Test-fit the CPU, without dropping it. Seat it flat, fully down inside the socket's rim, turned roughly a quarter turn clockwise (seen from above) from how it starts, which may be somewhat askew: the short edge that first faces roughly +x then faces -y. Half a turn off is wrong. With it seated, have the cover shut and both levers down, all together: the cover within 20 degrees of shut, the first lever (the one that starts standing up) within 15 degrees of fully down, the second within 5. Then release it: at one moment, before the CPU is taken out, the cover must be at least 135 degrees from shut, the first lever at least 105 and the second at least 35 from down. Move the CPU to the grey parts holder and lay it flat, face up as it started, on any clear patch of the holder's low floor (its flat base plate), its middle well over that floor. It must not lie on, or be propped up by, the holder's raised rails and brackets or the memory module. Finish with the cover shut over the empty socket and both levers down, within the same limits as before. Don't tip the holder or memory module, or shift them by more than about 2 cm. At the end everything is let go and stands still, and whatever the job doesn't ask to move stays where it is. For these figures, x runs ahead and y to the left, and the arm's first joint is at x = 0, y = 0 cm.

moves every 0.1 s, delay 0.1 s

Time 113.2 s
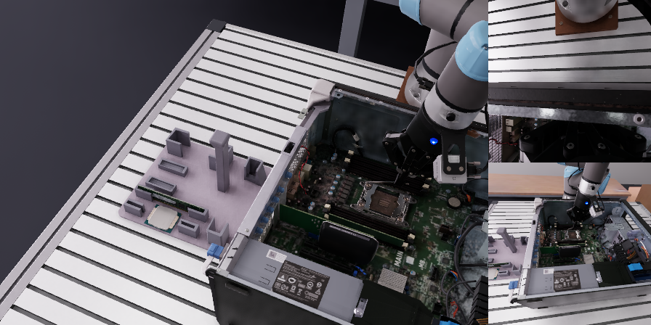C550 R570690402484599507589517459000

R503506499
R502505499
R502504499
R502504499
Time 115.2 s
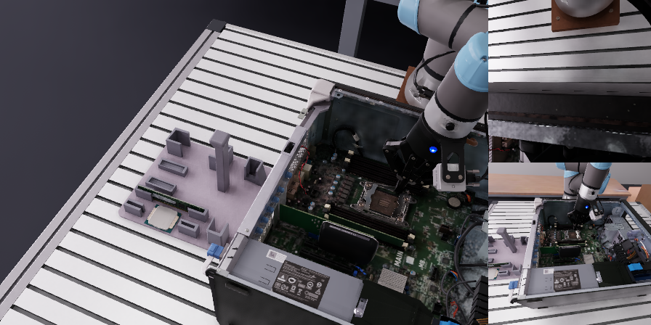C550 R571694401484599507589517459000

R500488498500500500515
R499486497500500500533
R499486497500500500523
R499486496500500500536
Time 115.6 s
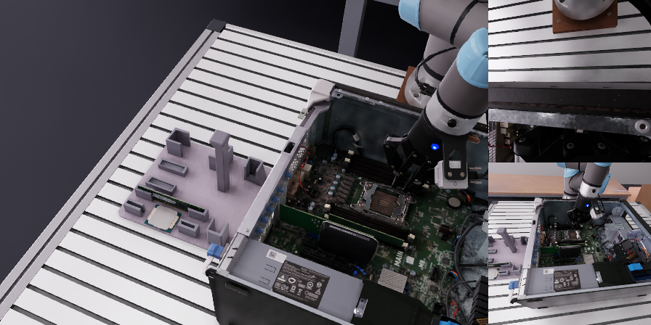C550 R571692401485599507589517459016

R499485496500500500536
R498485496500500500540
R498484496500500500536
R498484496500500500540
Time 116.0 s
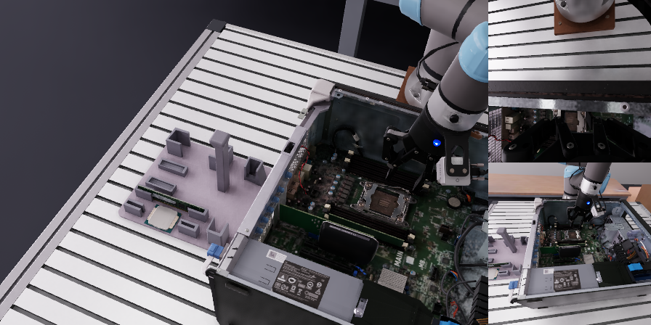C550 R571688400485599507589517459049

R498484496500500500536
R499488496500500500525
R499492497500500500519
R500495498500500500507
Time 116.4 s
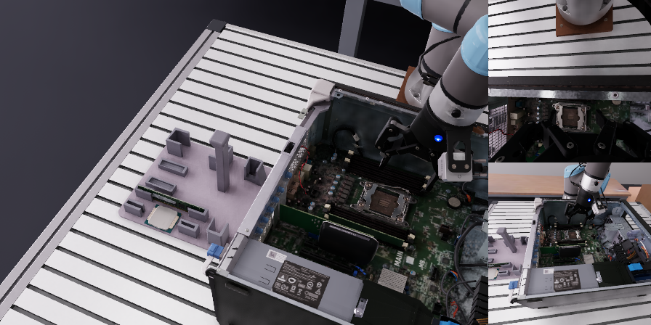C550 R570685399485599507589517459084

R500497499
R500498499
hold
hold
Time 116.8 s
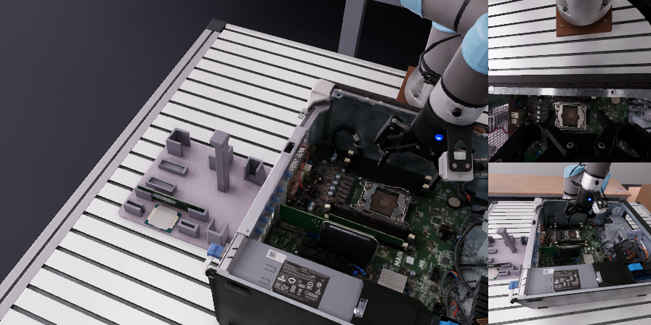C550 R570684399485599507589517458087

R497493497500500499500
R490478490498500496500
R482458483497500491500
R475438479494500487500
R473428479493500486500
R477434483493500487500
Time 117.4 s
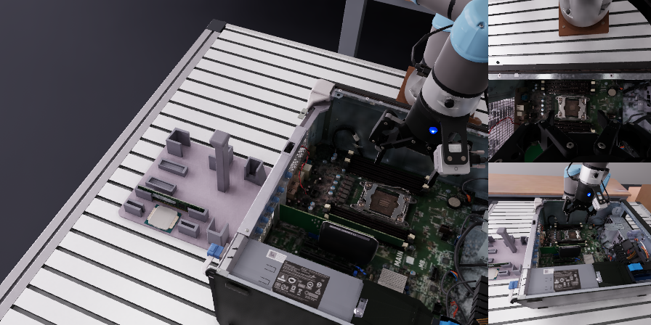C550 R567676396491599505590511459087

R484451489495500491500
R490469494497500495500
R494483498498500497500
R497491499
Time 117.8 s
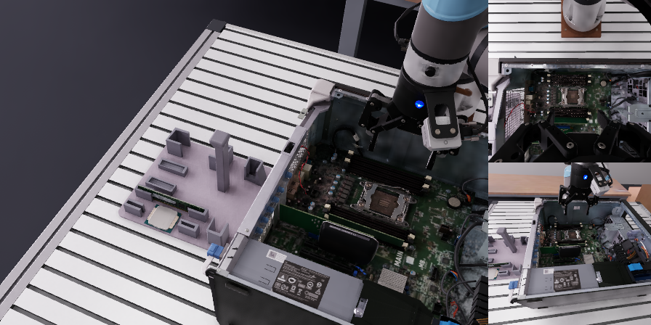C550 R563663392499600501591501458087

R498495500
R499497500
hold
hold
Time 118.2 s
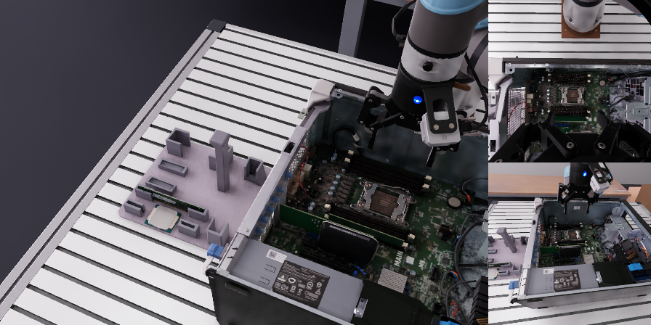C550 R562662392500600500591500459087

hold
hold
hold
hold
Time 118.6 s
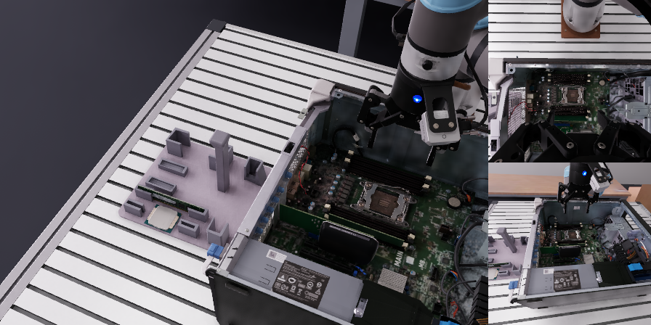C550 R562662392500600500591500458087

hold
hold
hold
hold
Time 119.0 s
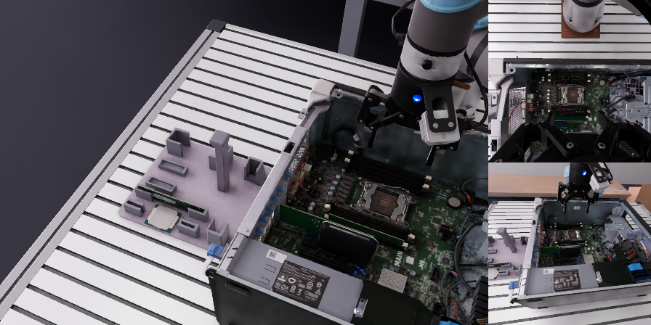C550 R562662392500600500591500458087

hold
hold
hold
hold
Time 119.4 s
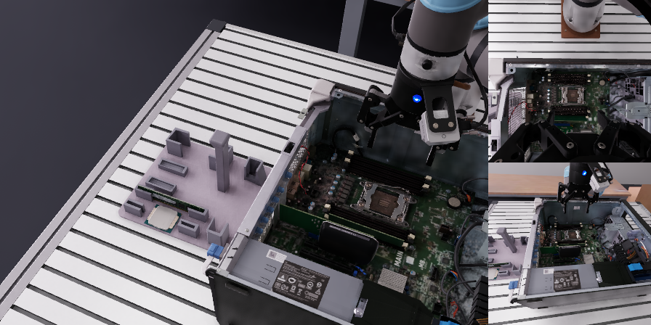C550 R562662392500600500591500458087

done
